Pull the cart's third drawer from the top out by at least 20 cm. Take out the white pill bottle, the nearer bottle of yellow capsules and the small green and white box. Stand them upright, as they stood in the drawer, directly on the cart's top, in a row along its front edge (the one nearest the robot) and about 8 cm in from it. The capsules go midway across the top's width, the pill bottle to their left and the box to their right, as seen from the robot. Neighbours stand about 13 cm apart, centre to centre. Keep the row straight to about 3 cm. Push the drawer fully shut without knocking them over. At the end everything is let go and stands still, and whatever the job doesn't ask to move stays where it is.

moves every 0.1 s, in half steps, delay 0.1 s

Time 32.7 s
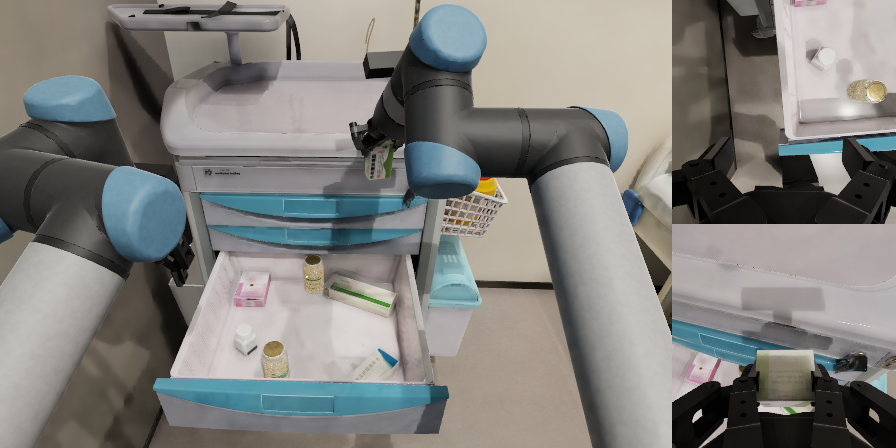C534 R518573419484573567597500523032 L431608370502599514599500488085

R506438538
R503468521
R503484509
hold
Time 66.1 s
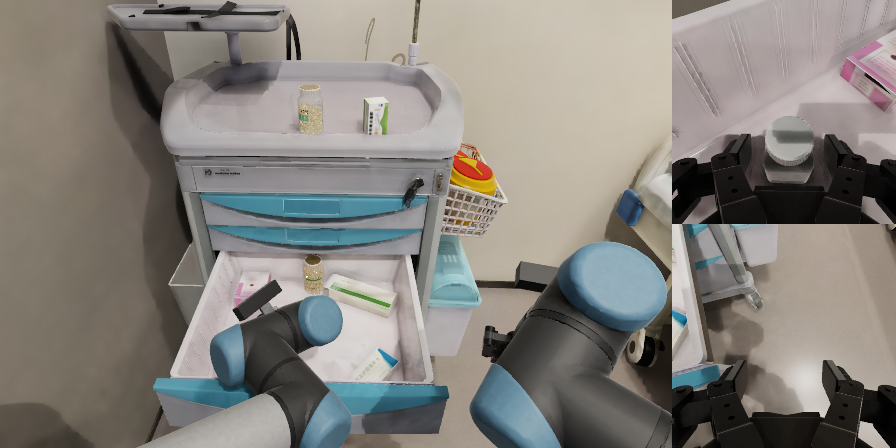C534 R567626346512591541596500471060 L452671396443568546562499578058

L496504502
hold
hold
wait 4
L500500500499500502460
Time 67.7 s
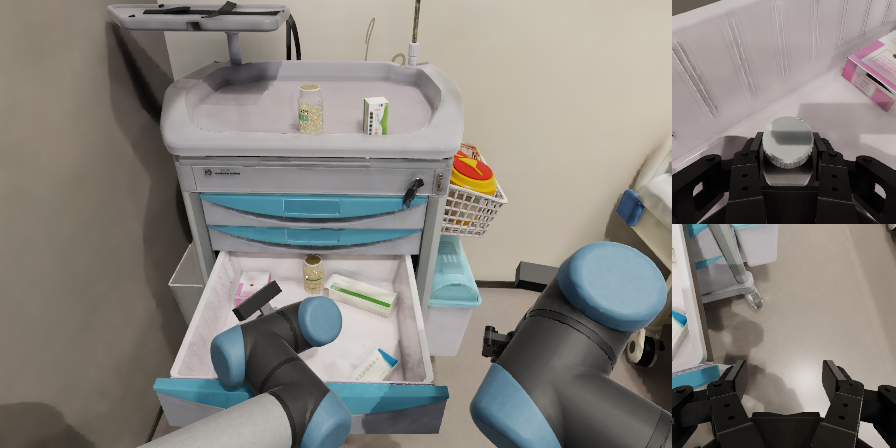C534 R567626346512591541596500471060 L451672397442568545562500578034

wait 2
L500484500
L500466500
L502430501
L502408501
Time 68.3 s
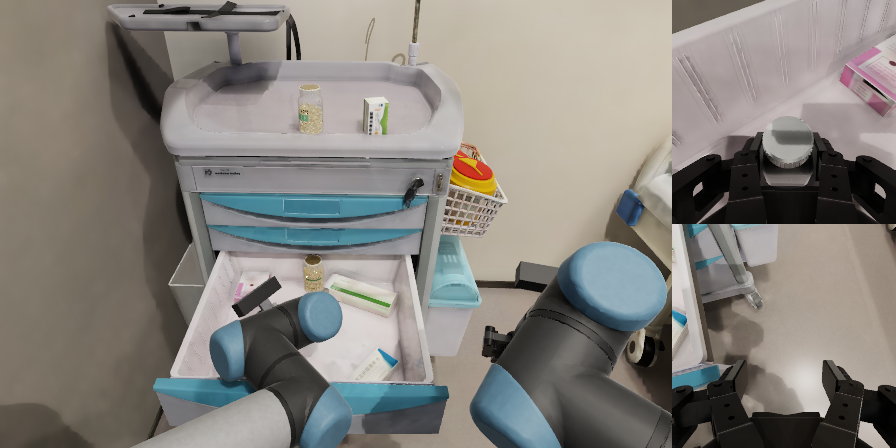C534 R567626346512591541596500471060 L451668397442568545562500578034

L501384506500502500490
L500380507500504500490
L501374517500508500490
L500376522501512498490
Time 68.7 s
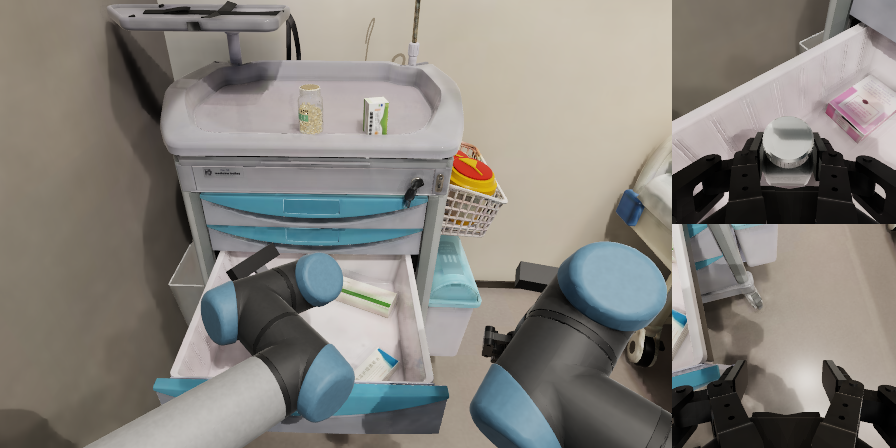C534 R567626346512591541596500471060 L452648398443568546563501577034

L501376532501516498490
L501378534500518500490
L501380539500520500490
L501382542500520500490
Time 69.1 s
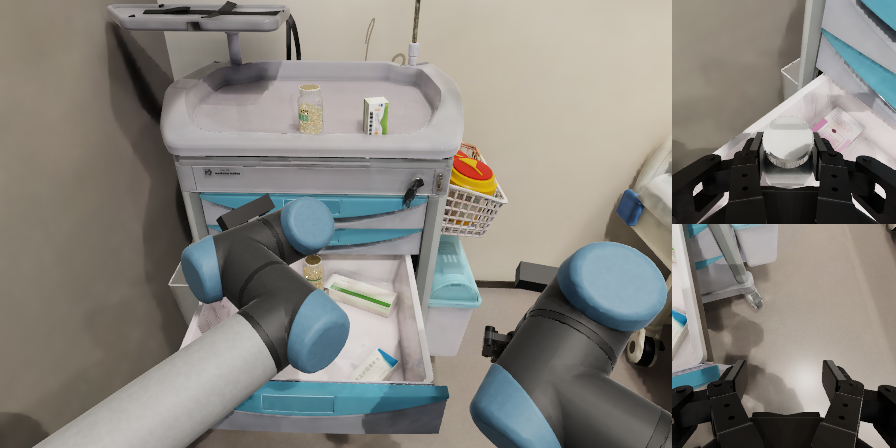C534 R567626346512591541596500471060 L452626403448568552571500571034

L500384543500522500490
L503382543500520500490
L503384543500522500490
L503384543500520500490
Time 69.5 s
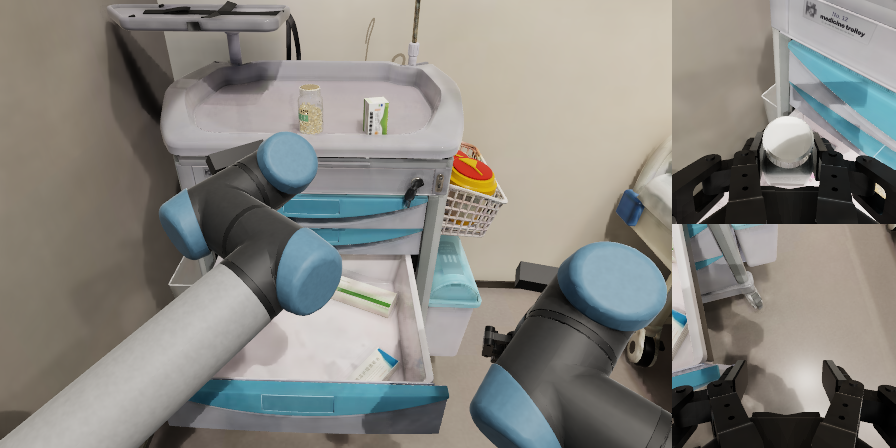C534 R567626346512591541596500471060 L452604411456568558580500561034

L503386545499520502490
L503386545499518502490
L505394551500514500490
L502400554500510500490
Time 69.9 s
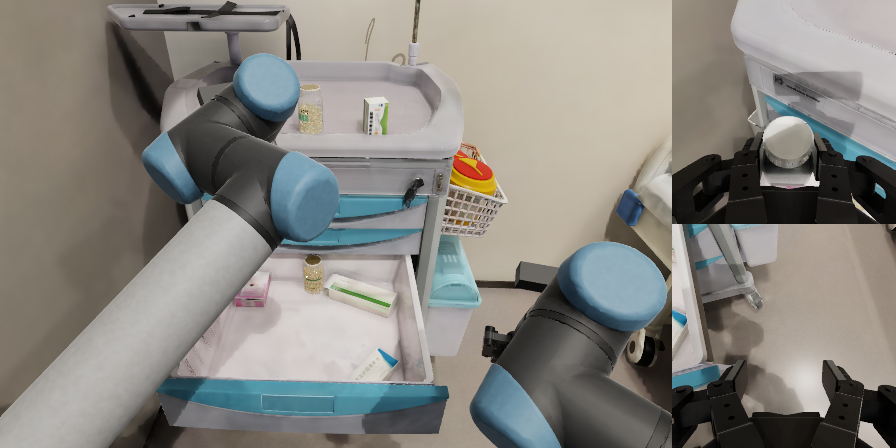C534 R567626346512591541596500471060 L453582419463568563586500551034

L503424550
L503442543
L502474523
L502490511
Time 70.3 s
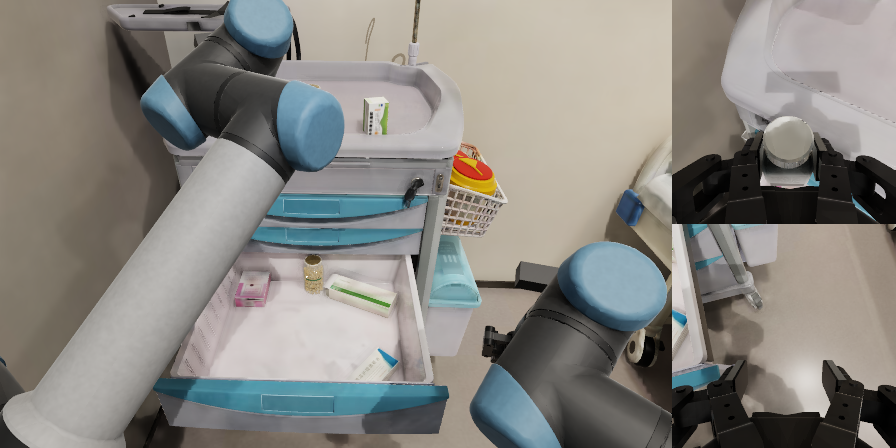C534 R567626346512591541596500471060 L453568427465568565588500548034

hold
hold
hold
R488506499503500499460 L501502506
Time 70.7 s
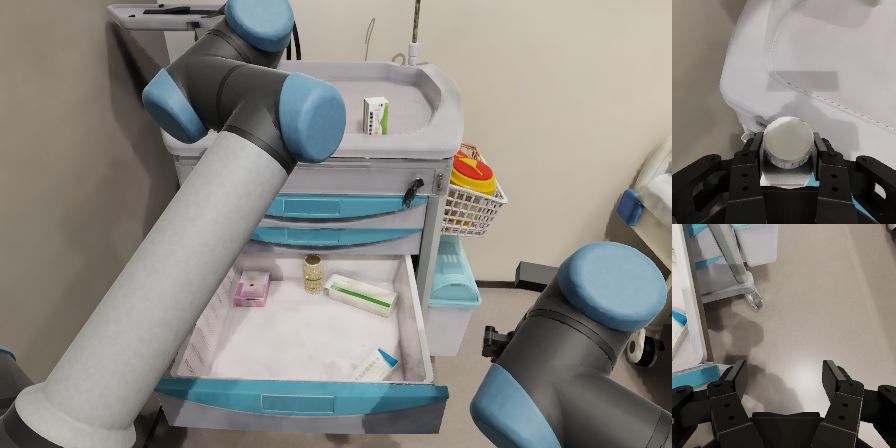C534 R567626346512591541596500471060 L453567428465568565588500548034

R479510498504498498460 L502504511
R471512497506498499460 L502504516
R472512496507498497460 L501502517
R472514496508498498471 L501502517
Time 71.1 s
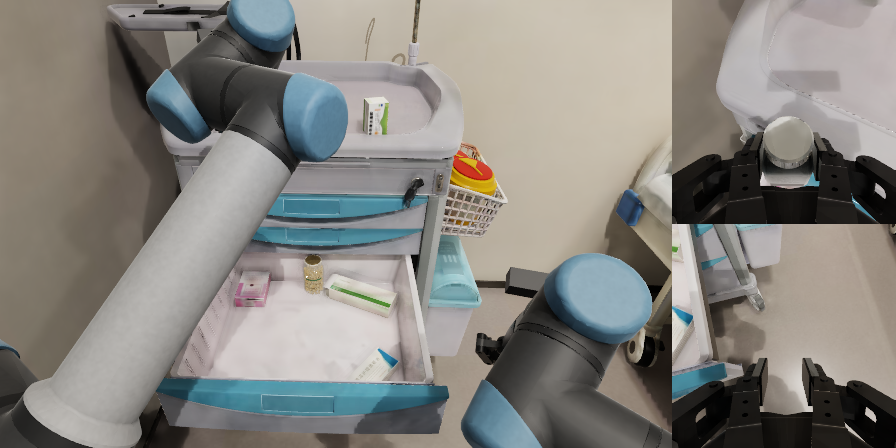C534 R564628346513589543596500472024 L453568430465568564588500548034

R471514497508498498481 L501502517
R469512496507498500490 L502502518
R469512496507498497500 L501502520
R470512495507498497500 L501502520
